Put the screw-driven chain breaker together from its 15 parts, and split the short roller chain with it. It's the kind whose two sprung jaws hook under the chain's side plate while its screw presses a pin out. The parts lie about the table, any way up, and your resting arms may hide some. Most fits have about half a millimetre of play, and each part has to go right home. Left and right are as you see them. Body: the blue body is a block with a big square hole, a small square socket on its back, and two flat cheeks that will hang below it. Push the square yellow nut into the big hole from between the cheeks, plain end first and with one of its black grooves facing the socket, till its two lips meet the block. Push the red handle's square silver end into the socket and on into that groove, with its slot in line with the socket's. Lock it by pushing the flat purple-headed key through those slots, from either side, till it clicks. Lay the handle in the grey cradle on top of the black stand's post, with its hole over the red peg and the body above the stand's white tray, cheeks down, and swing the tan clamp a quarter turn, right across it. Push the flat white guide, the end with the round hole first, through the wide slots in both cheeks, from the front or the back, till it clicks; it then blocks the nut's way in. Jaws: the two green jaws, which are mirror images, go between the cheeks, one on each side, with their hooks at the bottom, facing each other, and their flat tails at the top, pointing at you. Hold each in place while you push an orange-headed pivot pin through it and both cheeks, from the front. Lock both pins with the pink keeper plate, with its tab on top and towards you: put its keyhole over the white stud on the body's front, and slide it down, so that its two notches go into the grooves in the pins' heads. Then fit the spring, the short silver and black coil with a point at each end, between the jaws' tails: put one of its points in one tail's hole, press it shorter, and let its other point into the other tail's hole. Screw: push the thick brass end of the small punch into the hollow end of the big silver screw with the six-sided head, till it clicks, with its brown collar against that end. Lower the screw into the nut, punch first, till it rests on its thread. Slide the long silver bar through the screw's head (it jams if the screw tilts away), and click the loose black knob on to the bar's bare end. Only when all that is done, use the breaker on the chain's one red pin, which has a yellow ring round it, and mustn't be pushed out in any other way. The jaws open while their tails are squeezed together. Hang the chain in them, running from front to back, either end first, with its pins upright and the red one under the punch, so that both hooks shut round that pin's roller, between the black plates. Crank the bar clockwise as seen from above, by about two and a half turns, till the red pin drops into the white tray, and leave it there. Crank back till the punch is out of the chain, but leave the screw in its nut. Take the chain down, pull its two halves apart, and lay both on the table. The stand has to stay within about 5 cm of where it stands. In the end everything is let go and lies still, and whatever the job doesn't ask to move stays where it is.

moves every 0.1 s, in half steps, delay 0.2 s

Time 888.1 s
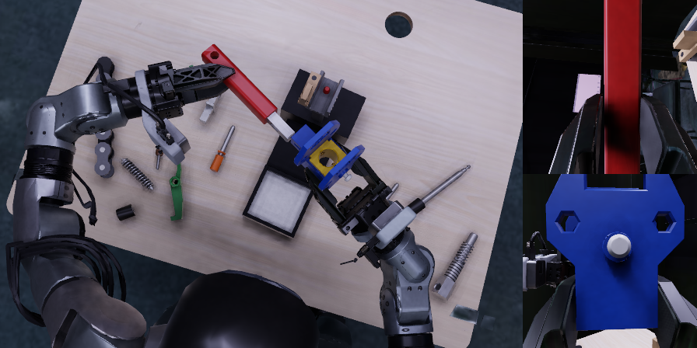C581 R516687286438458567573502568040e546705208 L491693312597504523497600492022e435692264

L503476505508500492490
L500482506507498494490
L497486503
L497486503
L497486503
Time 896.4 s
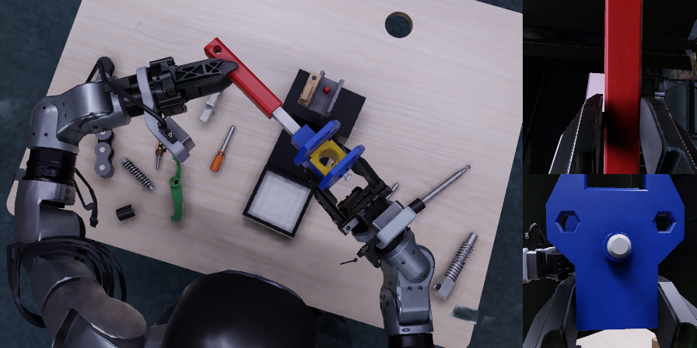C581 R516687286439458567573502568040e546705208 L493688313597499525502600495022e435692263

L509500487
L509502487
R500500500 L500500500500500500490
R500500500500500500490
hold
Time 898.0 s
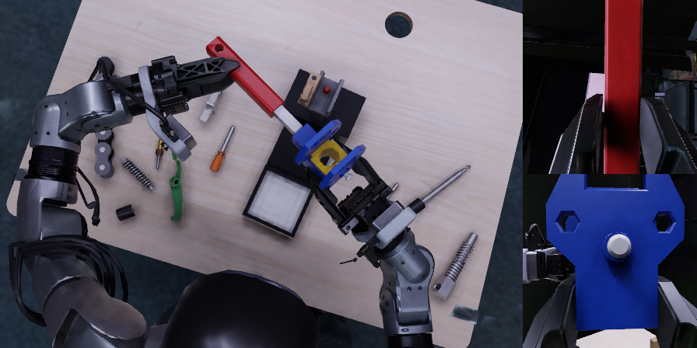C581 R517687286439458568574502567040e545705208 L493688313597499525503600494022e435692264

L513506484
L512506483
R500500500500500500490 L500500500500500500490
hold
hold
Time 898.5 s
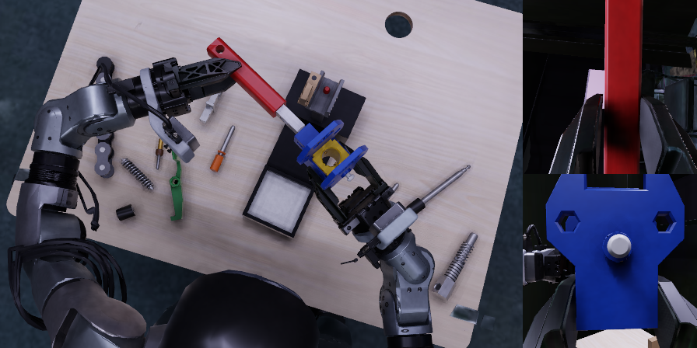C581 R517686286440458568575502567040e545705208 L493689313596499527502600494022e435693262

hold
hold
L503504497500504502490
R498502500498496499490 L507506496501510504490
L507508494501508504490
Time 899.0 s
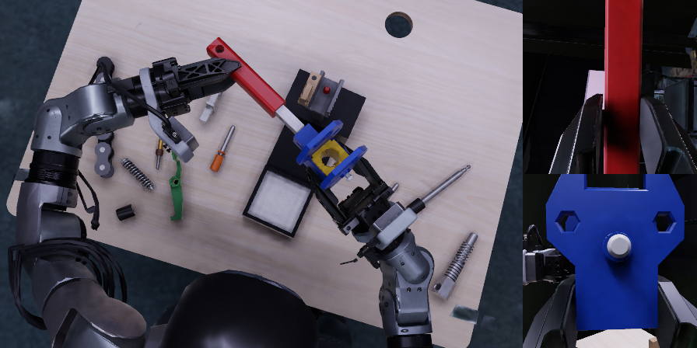C581 R517686286440458568574502567040e545705208 L493688313596499526502600494022e435693263

L506510492499506502490
L505506488
L507504486
L507502486
L505498486
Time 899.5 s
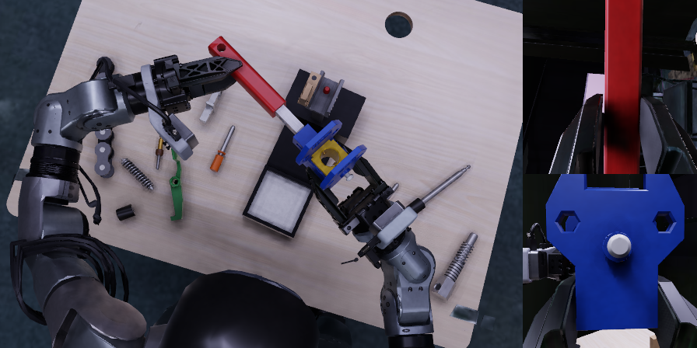C581 R517687286439459568574502568040e546705208 L494689313597500524502600494022e436692264

R498498499 L508498490
L508498492
L510502491
L510504491
L510506491
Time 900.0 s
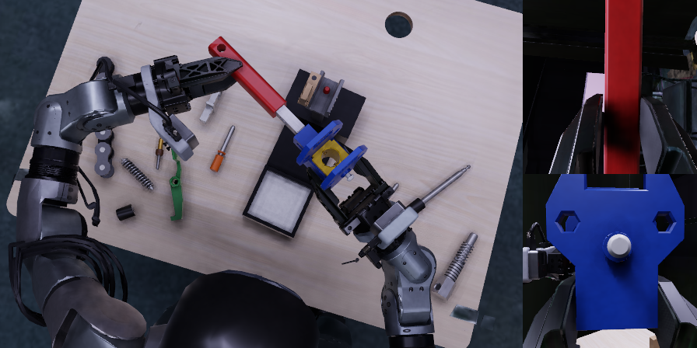C581 R517687286439459568574502568040e546704208 L494689313597501525501600494022e435692264

L508506492
R496500499 L508508490
R496500499 L505508488
R496498499 L505506486
R496498499 L502506485
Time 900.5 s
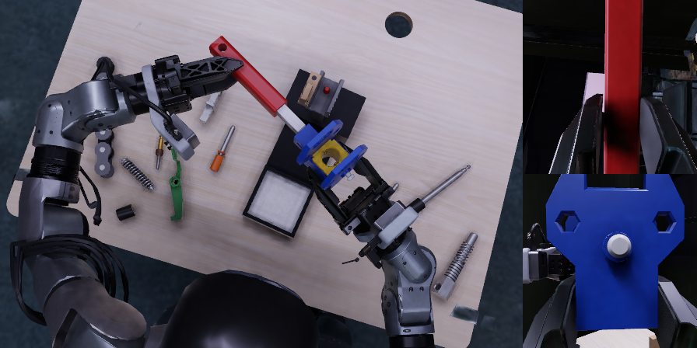C581 R517687286439459568574502568040e546704208 L494689313597500525502600494022e436692264

L502504485
L504502484500506502490
L507502488500506502490
L508502490500506502490
L511504487500506502490
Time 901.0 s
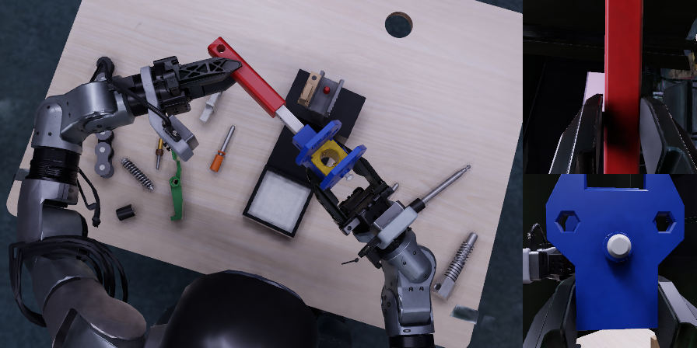C581 R517687286439459567573502568040e546704208 L494689313597500525502600494022e435693263

L513504484500506502490
L514502482500506502490
L514504482500506502490
R500500500500500500490 L500500500500500500490
hold
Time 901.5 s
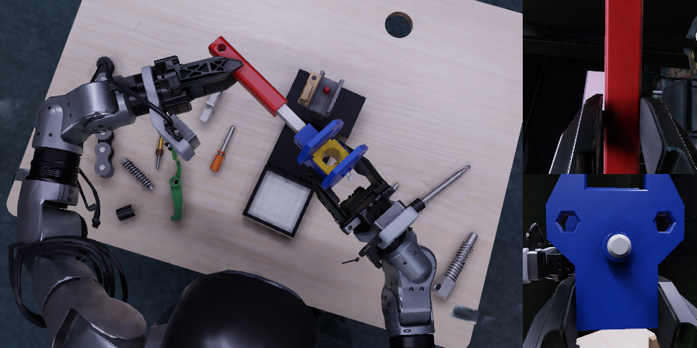C581 R517686286439459568574502567040e546704208 L494689313597500526502600494022e435693263

hold
hold
hold
hold
R498500500 L501502496
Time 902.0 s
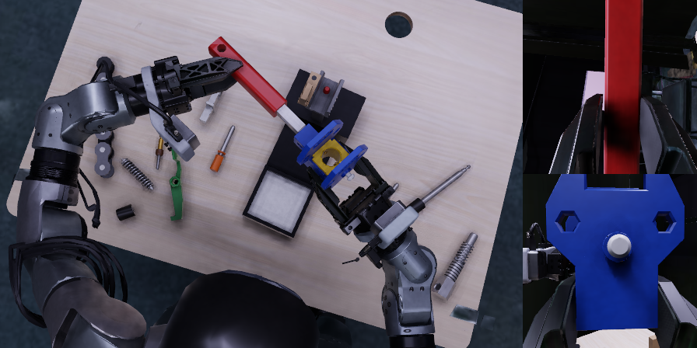C581 R517687286439459568574502568040e546704208 L494689313597500526502600494022e435693263

R496500499 L499506494498502500490
R496498499 L498510492
R496498499 L498512490498504499490
R498500499 L499512490
L501510489
L503508487
L504508484
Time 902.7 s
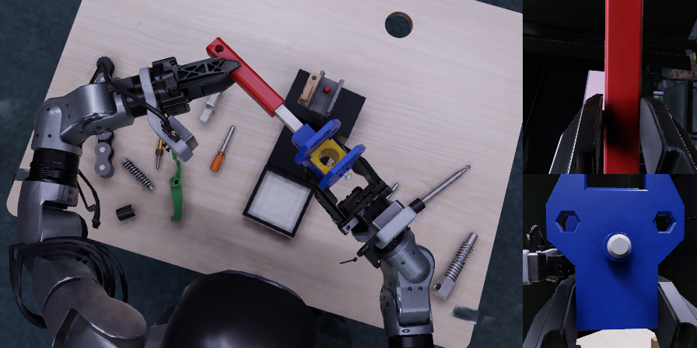C581 R516686286439459568574502568040e546705208 L493689313597498526504600493022e435693263

L505504486
L505500486499506504490
L506500490499506504490
L508502492500506502490
L511504493
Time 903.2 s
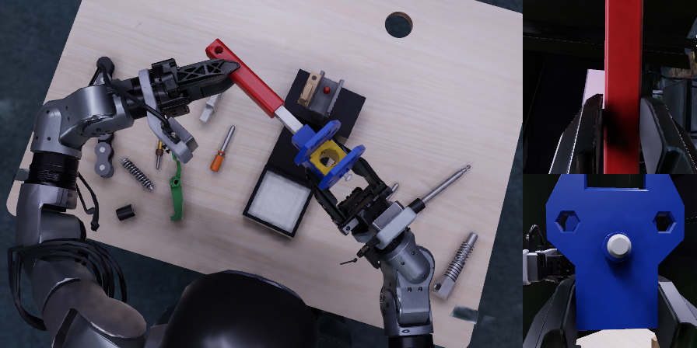C581 R516686286439459568573502568040e546705208 L493689313596499527503600493022e435693262

L509508494
L508510492
L508514492
L505514488
L503514487499504504490
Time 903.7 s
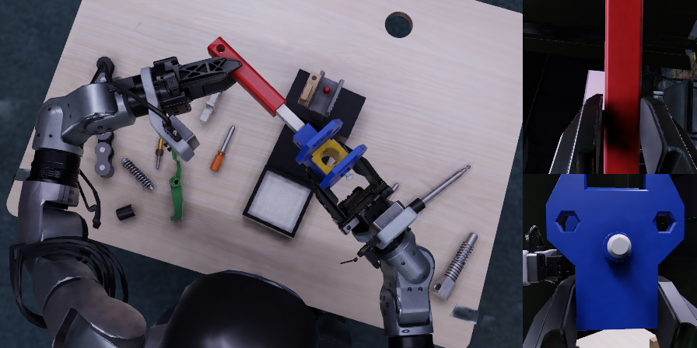C581 R517686286440458568574502567040e546705208 L494689313597498526503600493022e435693263

L500512485499504504490
L500510484499504504490
L500506484499506504490
L500502485499506502490
R504496501 L498498500
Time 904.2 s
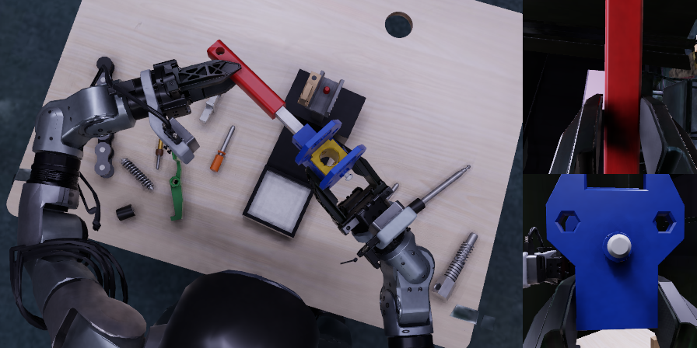C581 R516687286439459568573502568040e546705208 L494690312597499525503600493022e435694262

R504496501 L501498504
R505498503 L502500501
R504500501 L504502499
L503502497
hold
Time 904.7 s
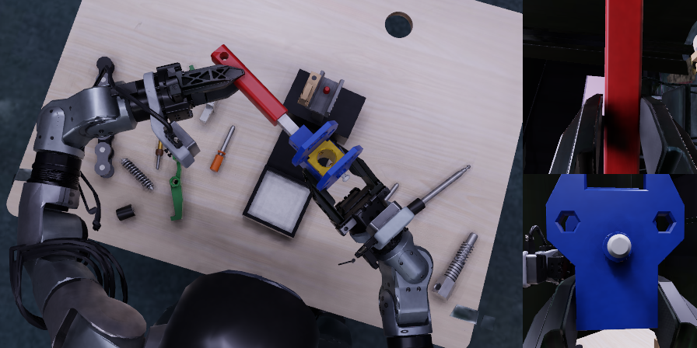C581 R516686286438459567573502568040e546705208 L495690311597500523502600493022e435693262

hold
L498504500
L499502502
L499502502
L499502502
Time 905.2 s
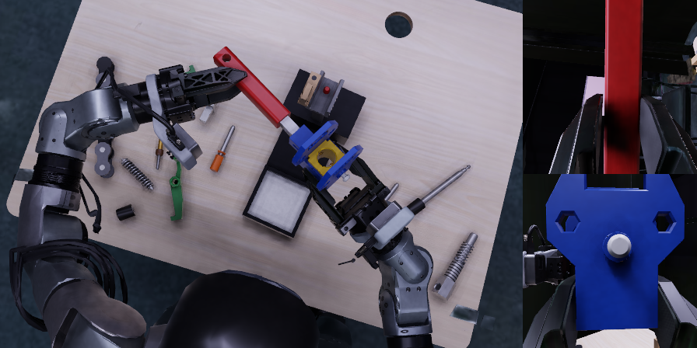C581 R516686286438459567573502568040e546705208 L495690310597499523502600493022e435694262

hold
hold
hold
L497502503
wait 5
L500500500
hold
hold
hold
hold
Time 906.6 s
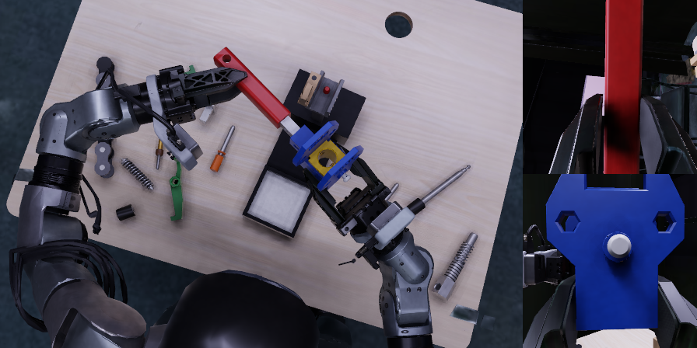C581 R516686286439459567573502568040e546705208 L495690310597500523502600492022e435694262

R498502500 L505498497502504501490
R496502501500498500490 L513494495503506503490
R496504501 L516494492503508505490
R492506500498496500490 L517496485503508503490
R487502499498494500490 L518494481504510499490
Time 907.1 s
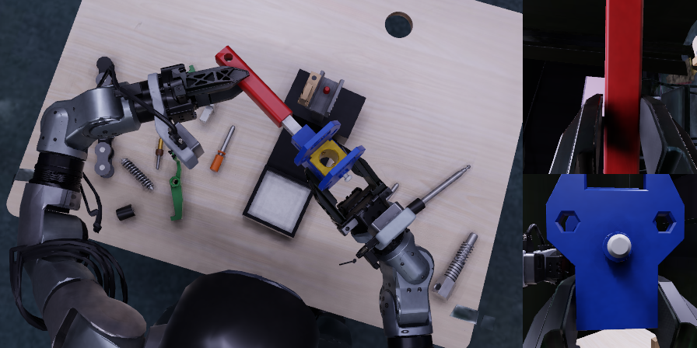C581 R516687286439459568574502567040e546705208 L496690310597501523501600493022e435694262

R485504500498492499490 L518494475504512499490
R484504500496492499490 L520496472504514499490
R484504500498492499490 L521496468503514497490
R484504500498492499490 L522496465503514497490
R484504500498492499490 L526496463503512497490
